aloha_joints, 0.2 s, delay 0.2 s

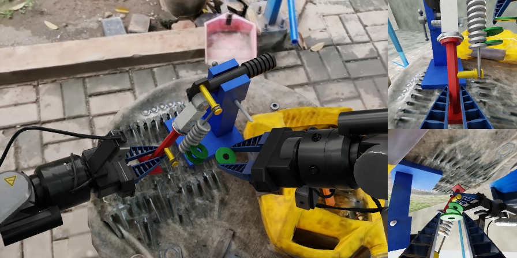R joints -37 -41 0 -105 -78 88 64, 440 -101 158, 28 69 -67, -89 45 9, 37. L joints -31 43 -37 -87 -50 -26 -3, 483 27 64, 50 -85 -19, -86 -51 0, 16. Camera 94 1 849, 50 -5 -87, 3 -100 7
[-0.543, 0.758, -0.648, -1.521, -0.873, -0.454, -0.056, 0.16, -0.648, -0.710, -0.002, -1.837, -1.356, 1.545, 1.115, 0.37]

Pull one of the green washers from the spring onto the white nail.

[-0.544, 0.762, -0.654, -1.521, -0.877, -0.448, -0.059, 0.00, -0.726, -0.832, 0.072, -1.842, -1.349, 1.547, 0.403, 0.24]
